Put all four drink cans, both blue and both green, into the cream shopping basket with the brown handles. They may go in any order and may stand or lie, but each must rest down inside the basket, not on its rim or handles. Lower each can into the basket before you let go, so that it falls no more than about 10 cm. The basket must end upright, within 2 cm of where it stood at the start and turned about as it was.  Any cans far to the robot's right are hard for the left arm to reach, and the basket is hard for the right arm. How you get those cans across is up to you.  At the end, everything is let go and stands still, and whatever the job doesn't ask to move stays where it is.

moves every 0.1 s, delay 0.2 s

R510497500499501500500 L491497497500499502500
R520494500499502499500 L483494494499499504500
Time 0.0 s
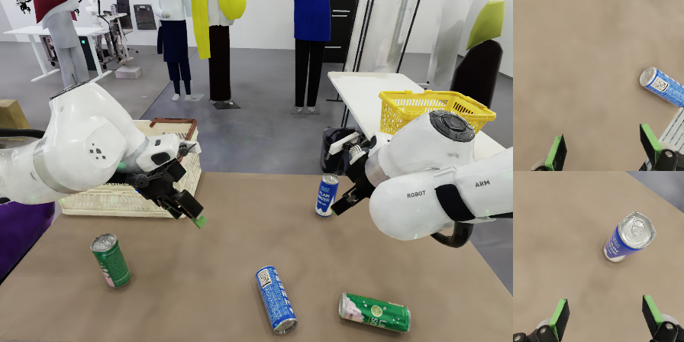C536 R558622388483587547578483560087e605511266 L465620367545589507573467440087e386514265

R542486498497504497500 L462487487498497511500
R556482496496507496500 L448483482497495516500
R566478497494509496500 L437483479496494522500
R564478498493510495500 L437487478495495523500
R562475499492510495500 L442494481496496521500
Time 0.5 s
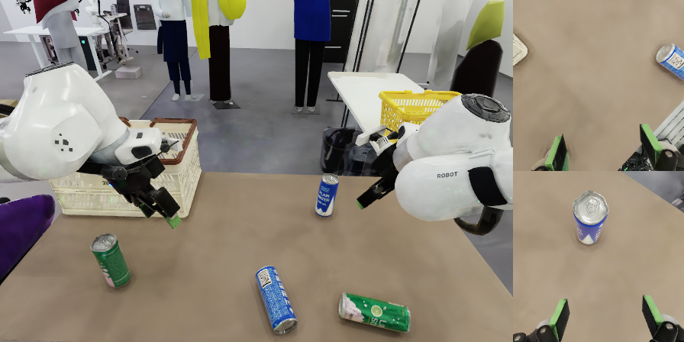C536 R577617388490589544583483554087e608512258 L448615361528596505581479446087e385517253

R562472499492511495500 L446497482497497516500
R558475497493509497500 L462500487498499509500
R556479498495507498500 L477499492500500503500
R539489499497503499500 L492500497
R524495499 L496500498
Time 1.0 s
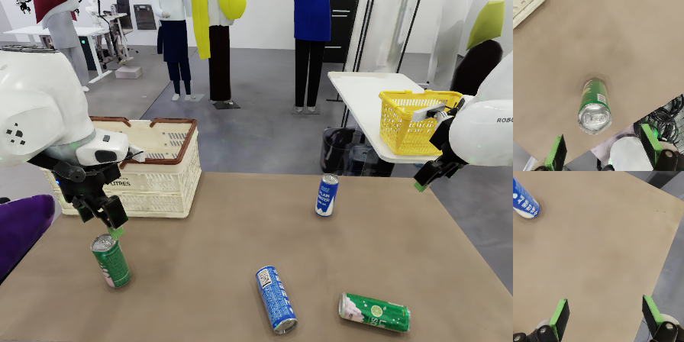C536 R610604387503595532590483540087e607513251 L422612352500600500587500451087e387522240

R507500500
R504500501
hold
hold
hold
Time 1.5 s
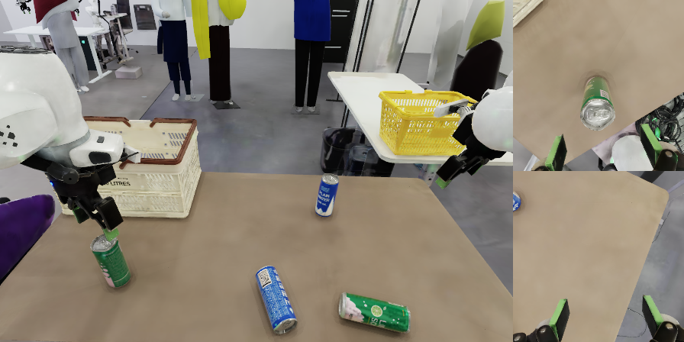C536 R619602387504595530591484538087e608513251 L420612352500600500587500451087e386522238

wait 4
L499508501
L498516501
L498524502
L498525502
L499521501
L499517501
L499515501
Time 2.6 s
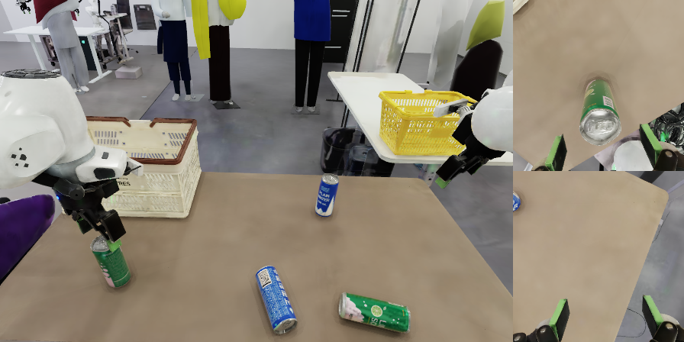C536 R620602387504595530591483539087e608513251 L419621352500600500587500450087e387521241

L499516501
L500514501
L500511501
L500507501500500500460
L500505501500499500460
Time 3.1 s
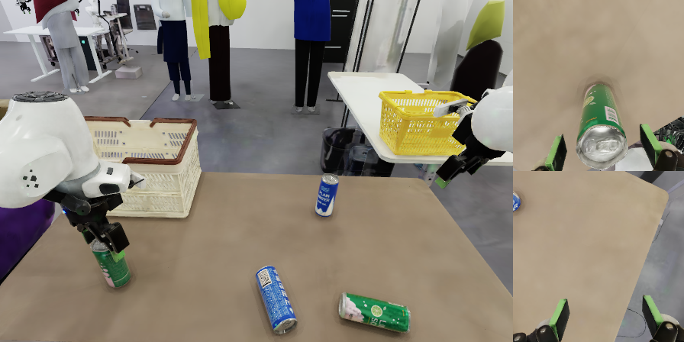C536 R620602387504595530591483539087e608513251 L419629352500600500587500450087e388519244

L500502502500499500460
L500500501500500500460
L500500501500500500460
L500500500500500500460
L500500500500500500460
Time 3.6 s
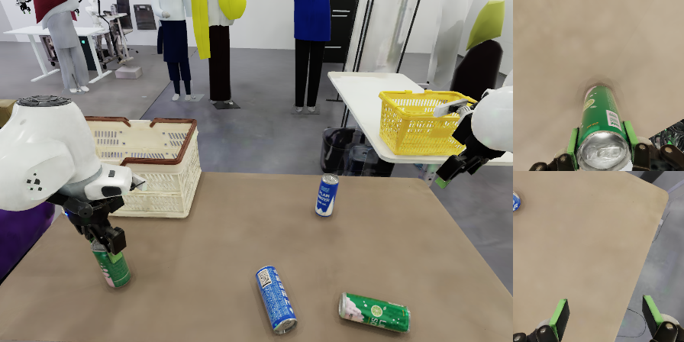C536 R620602387504595530591483539087e608513251 L419630352500600500587500451054e389519246

L500492501500500500460
L500483501
L500461506
L501447509
L502439517
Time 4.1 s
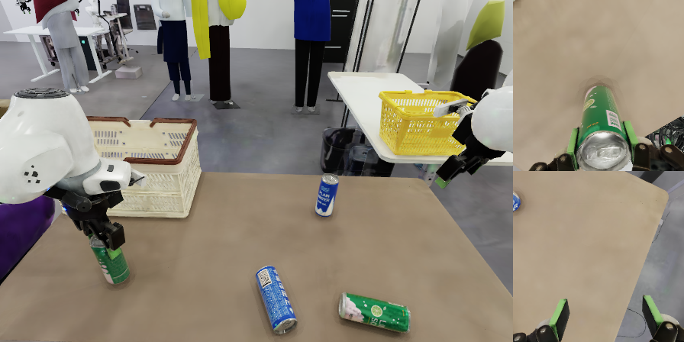C536 R620602387505595530591483539087e608513251 L419626353499600500587500451054e389519245

L504442522
L504446530
L504447534499501499490
L504449538
L504450539
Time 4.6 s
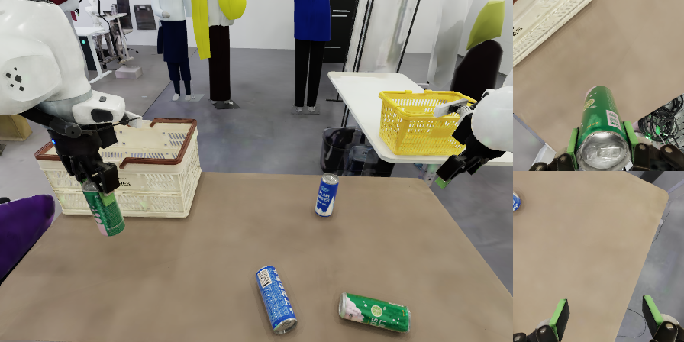C536 R620602387505595530591483539087e608513251 L420596364499600500587501450054e390518249

L505452542
L505454543499501500490
L504457546
L505458548
L505470552500501499490
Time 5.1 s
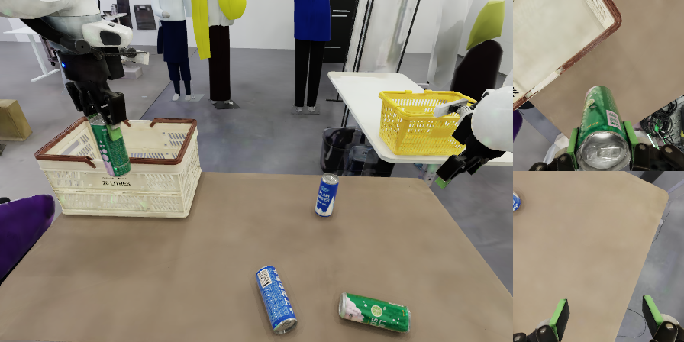C536 R620602387505595530591483539087e608513251 L422571386499600500586501449054e396513270

L505481553
L504506547
L504521540
L503524524
L501516514
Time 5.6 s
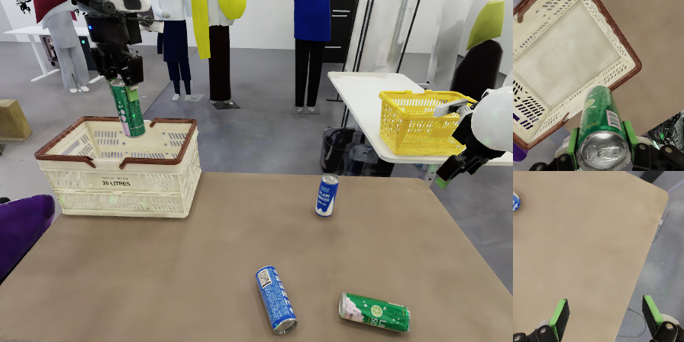C536 R620602387505595530591483539087e608513251 L423563410499600500586501448054e403515295

L500503503
hold
hold
hold
hold
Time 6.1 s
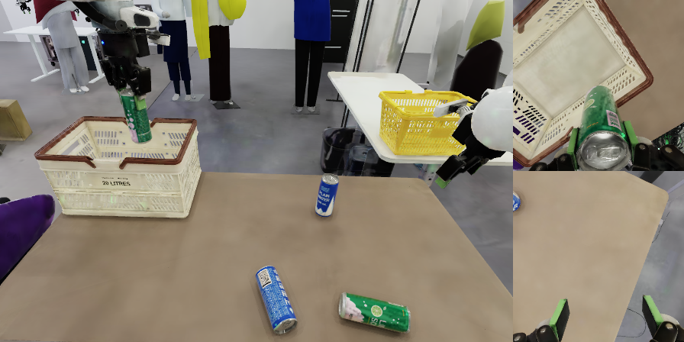C536 R620602387505595530591483539087e608513251 L424571417499600500586500448054e405516300

hold
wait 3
L501508502
L502515504
L502535508
L503548510
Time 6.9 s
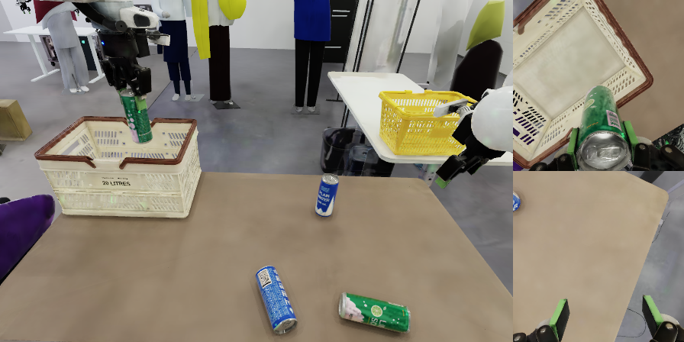C536 R620602387505595530591483539087e608513251 L424573418500600500586500448054e405516300

L503559510
L503559508
L502558506
L501558505
L501552504
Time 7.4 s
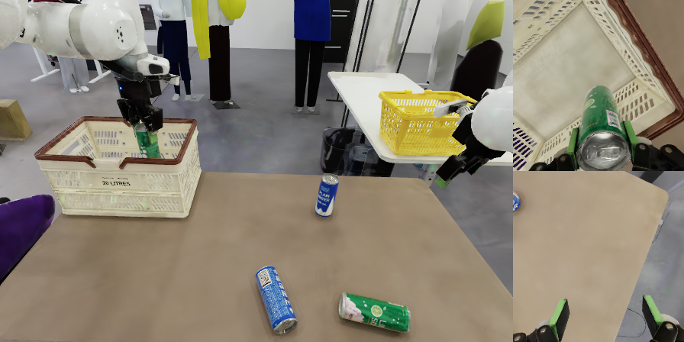C536 R620602387505595530591483539087e608513251 L425600422500600500586500448054e406518304

L501546502
L501532501
L501524501
L500514501
L500511500
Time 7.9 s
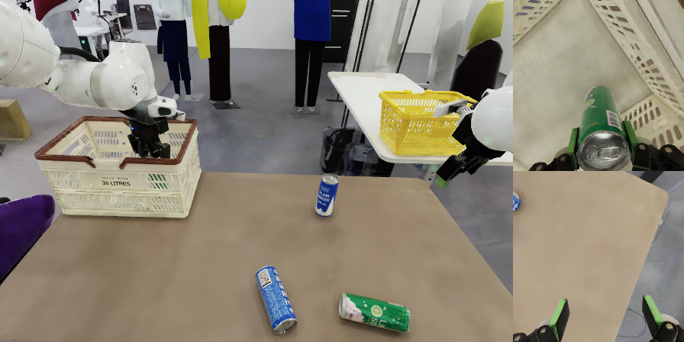C536 R620602387505595530591483539087e608513251 L426624423500600500586500448054e408520310

L500506500499501500514
L501502501499501500513
L501500501500500500513
L500500500500500500506
L500502498
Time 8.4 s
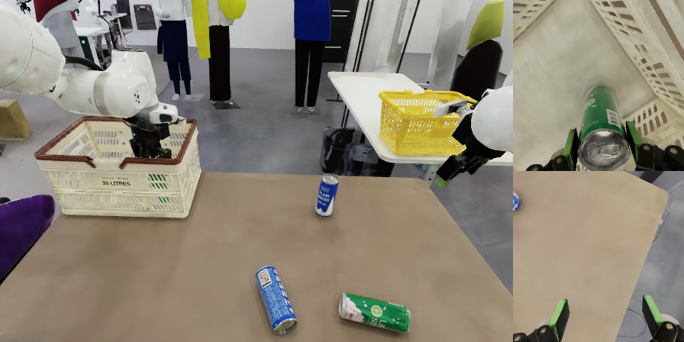C536 R620602387505595530591483539087e608513251 L426627423500600500585500448064e408521311

hold
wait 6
L500491500
L500481500
L502458497
L504444494
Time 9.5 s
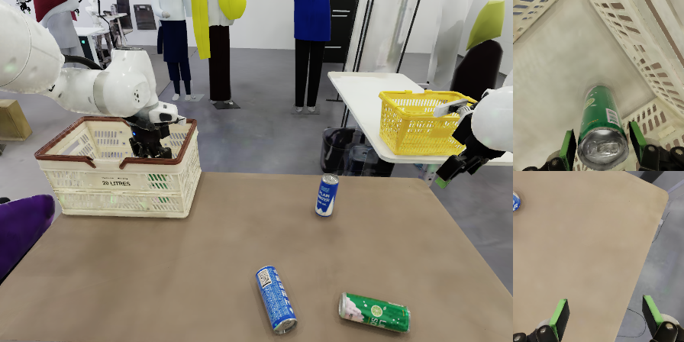C536 R620602387505595530591483539087e608513251 L426626423500600500585500448067e408521310

L511438487499500501521
L516442481499500501521
L527459471499500501517
L534471463499499501507
L541494456500495501500
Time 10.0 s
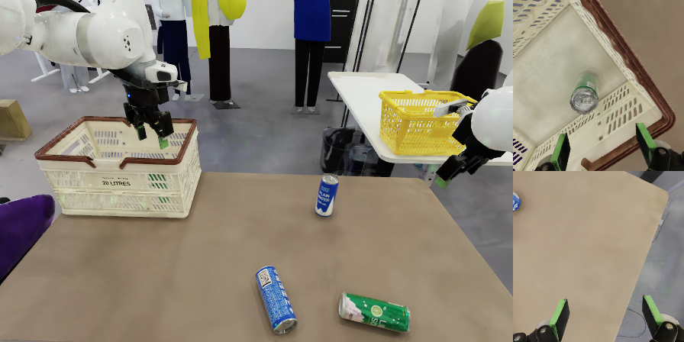C536 R620602387505595530591483539087e608513251 L432597417501600500585499447084e406517300

L542507455502492500500
L542517454503489500500
L541518455503487499500
L542517456502486500500
L542518457503485500500
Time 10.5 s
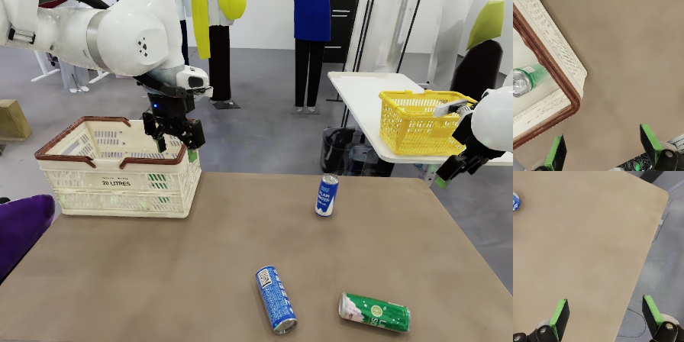C536 R620602387505595530591483539087e608513251 L455597394501600501591500460087e404513285

L542518457503484500500
L541519456504483499500
L541519457504482500500
L542520457503483500500
L542521458503484501500
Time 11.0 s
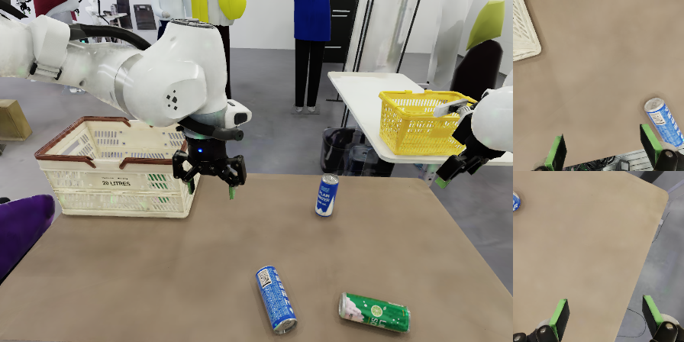C536 R620602387505595530591483539087e608513251 L478606370501600506599500489087e403512276

L541523460504484501500
L541526460504485501500
L541527460503487501500
L537528466502490501500
L534528469502491500500
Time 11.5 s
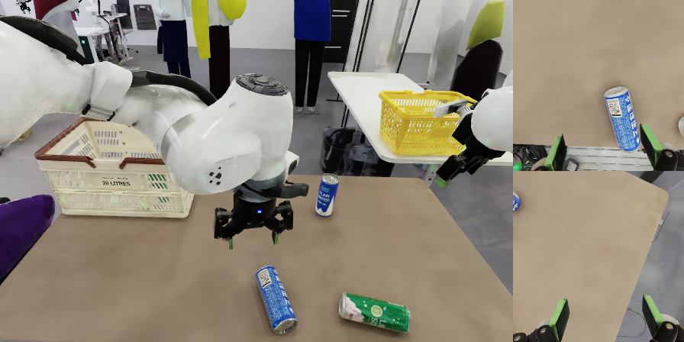C536 R620602387505595530591483539087e608513251 L501619346498599512598500519087e409513276

L522521481501495500500
L512514490
L504504499
L502502500
hold
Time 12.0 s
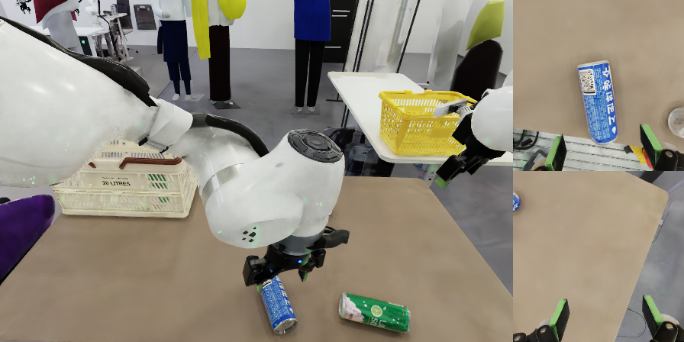C536 R620602387505595530591483539087e608513251 L513630334496599513596500528087e417514282

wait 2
L499508504
L498517507501499500500
L497528508
L498531507
L499525505
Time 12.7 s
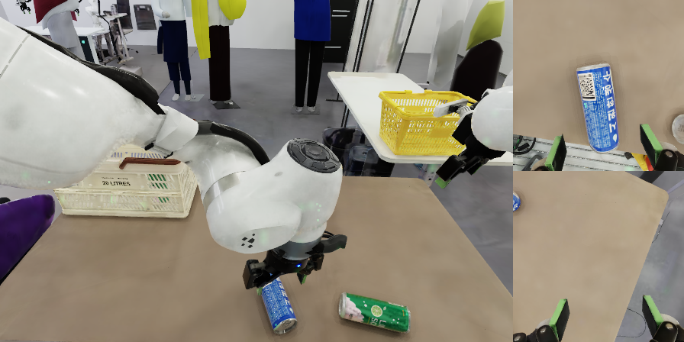C536 R620602387505595530591483539087e608513251 L513635336496599513596500529087e418515285

L499518504
L499514504
L499516503
L500515503
L500512502
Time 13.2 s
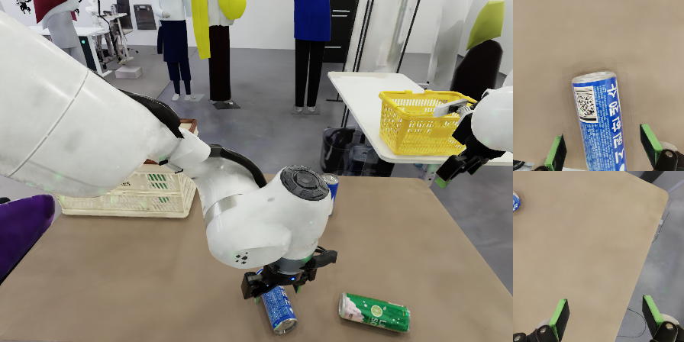C536 R620602387505595530591483539087e608513251 L512646338496599513596500529087e422517291

L500505502500499500460
L500503501500500500460
L500501501500500500460
L500501500500500500460
L500500500500500500460
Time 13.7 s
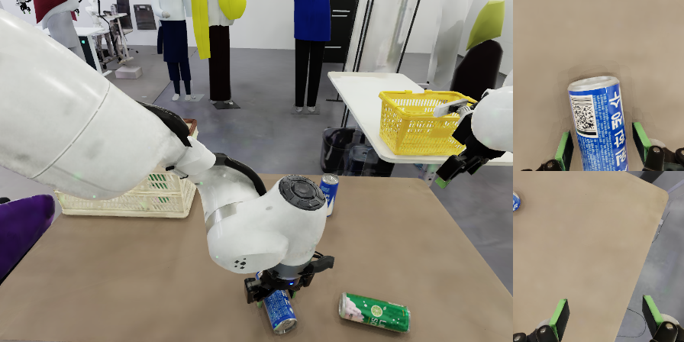C536 R620602387505595530591483539087e608513251 L512651338496599513596500529068e424518293

L500500500500500500460
L500500500500500500460
L499491501500500500460
L498481501
L489458507
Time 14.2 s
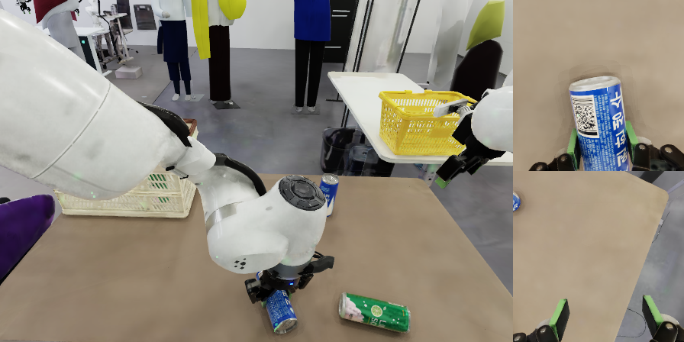C536 R620602387505595530591483539087e608513251 L512651338496599513596500529054e424518294

L481444513
L469442521500502501490
L464449523
L460457527499502500490
L458458529
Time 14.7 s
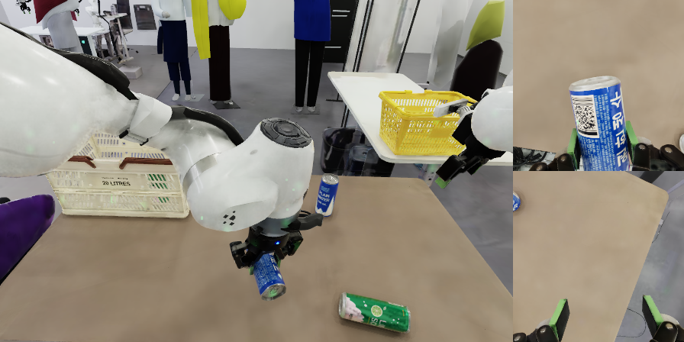C536 R620602387505595530591483539087e608513251 L503627346496599514596500528054e413514280

L455461530499502500490
L455463531
L454466532499503500490
L454467532499503500490
L453469533499503500490
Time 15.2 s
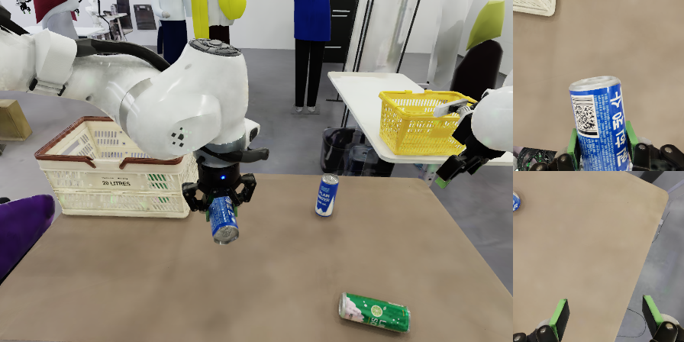C536 R620602387505595530591483539087e608513251 L479607363496599514597500525054e401512270

L453469534
L451470535500503500490
L451471534500503500490
L451472534500503500490
L451473535500503501490
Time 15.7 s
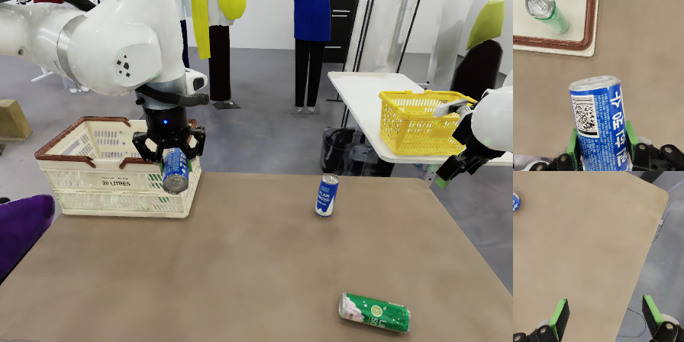C536 R620602387505595530591483539087e608513251 L453591381497599514598500521054e397513269

L451475537499503500490
L451475536499503500490
L451475536
L452475536500503500490
L452480537499503500490
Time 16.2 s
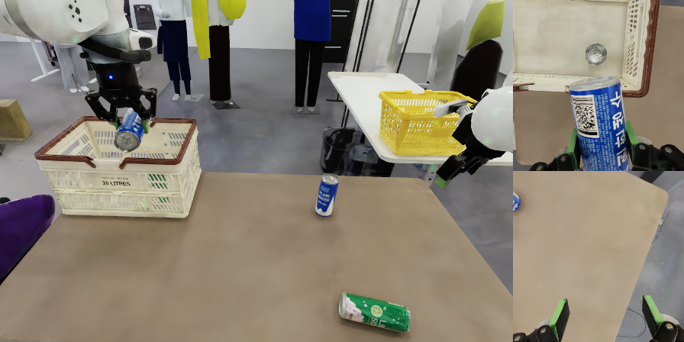C536 R620602387505595530591483539087e608513251 L426578400498599514599500517054e397513276

L450484538499502500490
L452502537499502500490
L454517536500503499490
L463537529
L471544524
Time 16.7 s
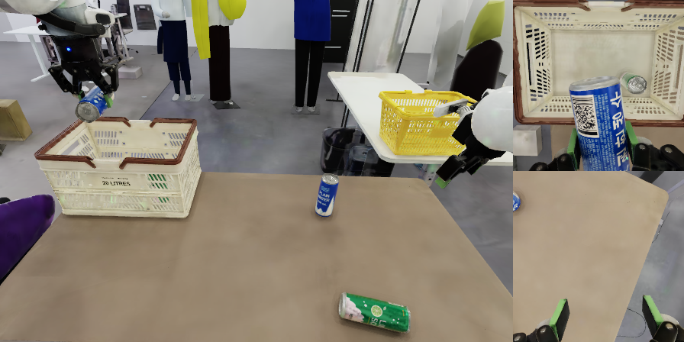C536 R620602387505595530591483539087e608513251 L399574420497599514599501513054e398514290

L486535513500502500490
L492522508
L498505502
hold
L501498500
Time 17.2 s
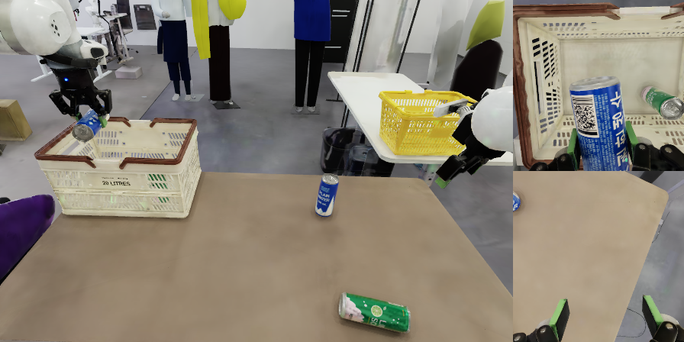C536 R620602387505595530591483539087e608513251 L388591429498599513599501511054e399516300

L501498500
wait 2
L498506501
L496514503
L492534506
L491548508
L491558508
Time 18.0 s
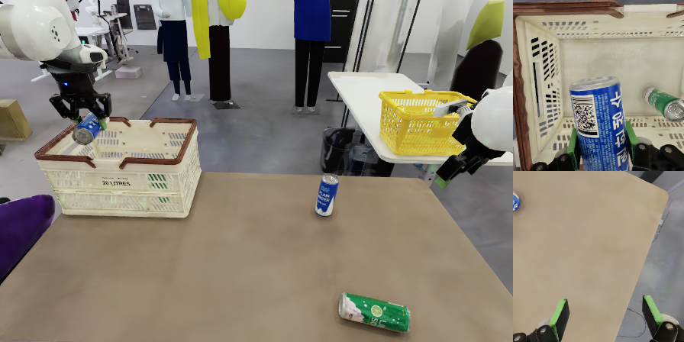C536 R620602387505595530591483539087e608513251 L387595429498599513599501510054e399517302

L492558508
L494558506
L495559504
L498553503
L499546502
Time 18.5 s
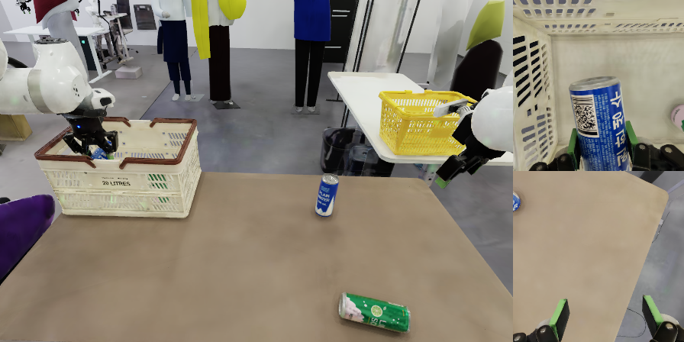C536 R620602387505595530591483539087e608513251 L383626432498599513599501510054e401521312

L500532502
L499524501
L499514501
L500511500
L500505500500500499514
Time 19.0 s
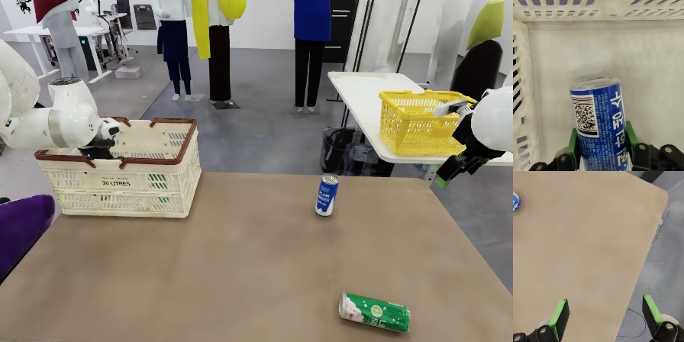C536 R620602387505595530591483539087e608513251 L382645433498599513599501510054e403526321

L500502500500500499513
L499500501500501500513
L501501500500501500506
L501502499
hold
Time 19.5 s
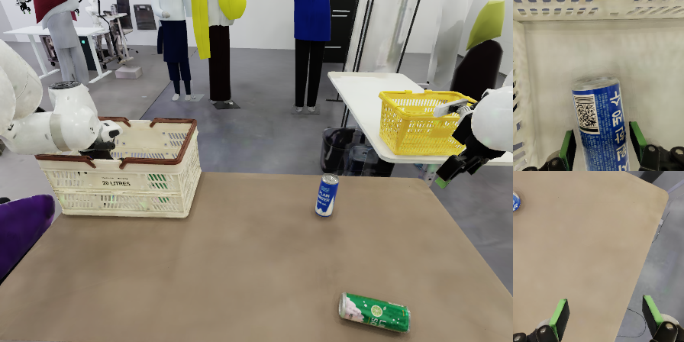C536 R620602387505595530591483539087e608513251 L382647433499599514600500510067e403527322

hold
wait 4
L501491500
L502481500
L513460497
L522448494
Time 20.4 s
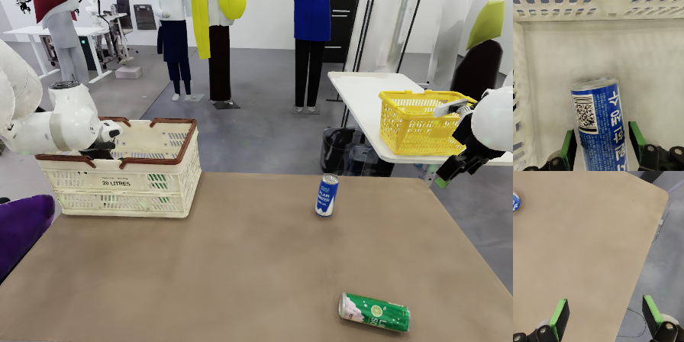C536 R620602387505595530591483539087e608513251 L382646433499599514600500509066e403526320

L536445492
L539451491
L545457491
L547458491
L550460490500501501522
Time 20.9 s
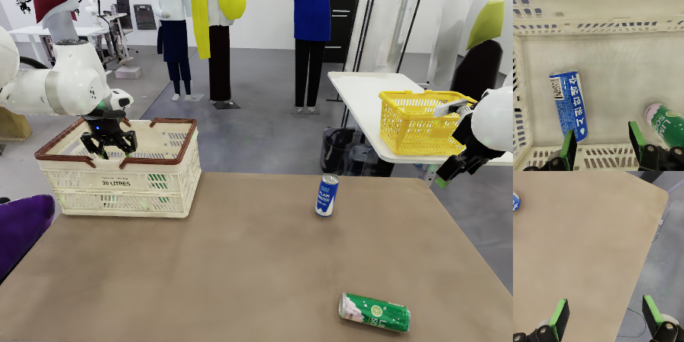C536 R620602387505595530591483539087e608513251 L396622431499599514600499509066e403520309

L551462490501504501522
L553466490501505501518
L552468490501506501508
L555472491502507501500
L557474490502507500500
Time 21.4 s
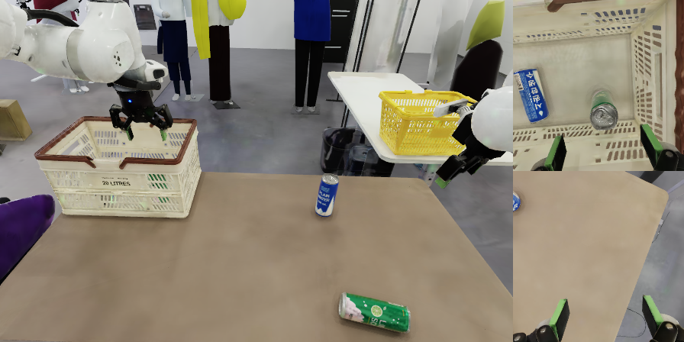C536 R620602387505595530591483539087e608513251 L428600426500599516600500502088e405516299

L558479489502508500500
L558481490502508501500
L560487491503508501500
L562491492503509500500
L562496492503509500500
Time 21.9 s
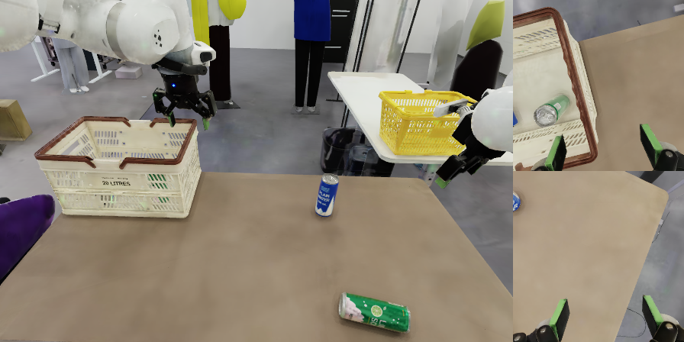C536 R620602387505595530591483539087e608513251 L460588421503598521599500485087e410516298

L561499492503509500500
L562505492503509500500
L562508492503509499500
L561513493503509499500
L561516493503508499500
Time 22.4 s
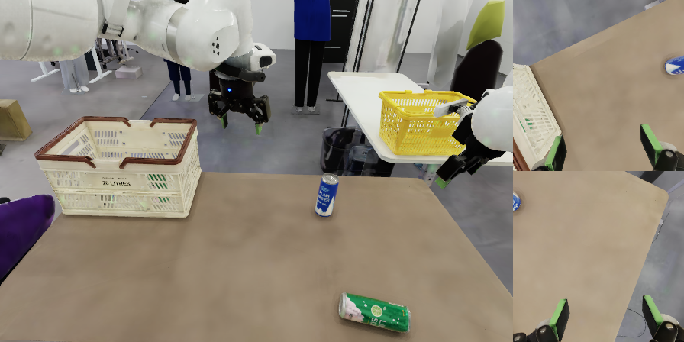C536 R620602387505595530591483539087e608513251 L495588416509596525594500467087e419519302

L559521493503507500500
L559523493503507500500
L558525493502507499500
L557527494502507499500
L550529496502505499500
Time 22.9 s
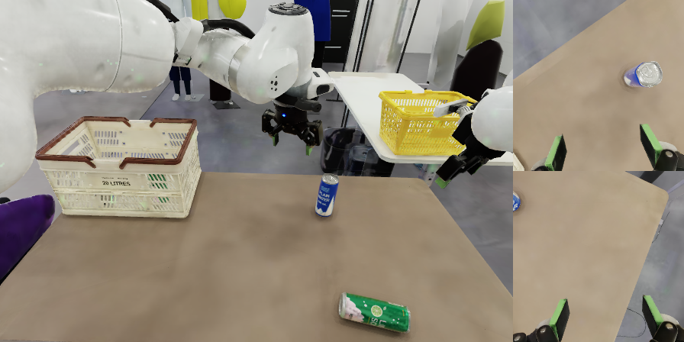C536 R620602387505595530591483539087e608513251 L528599411515595528588500452087e432527308

L547528495502504500500
L531519497
L520510499
L505502501
hold
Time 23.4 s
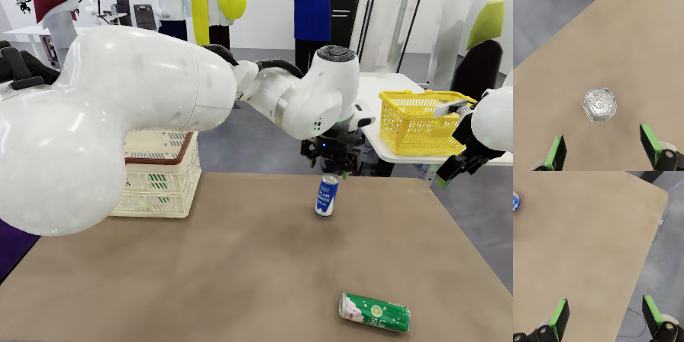C536 R620602387505595530591483539087e608513251 L551613408519594528583500445087e446538314

hold
hold
L500507503502500499500
L502514506504500498500
L503522508505500496500
L504524508505500496500
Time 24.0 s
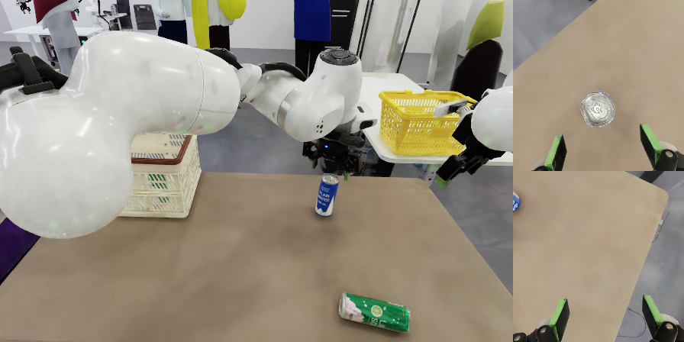C536 R620602387505595530591483539087e608513251 L552615409519593530583500445087e447540315

L503520507503500498500
L503516505
L504512505
L504513506
L504512506
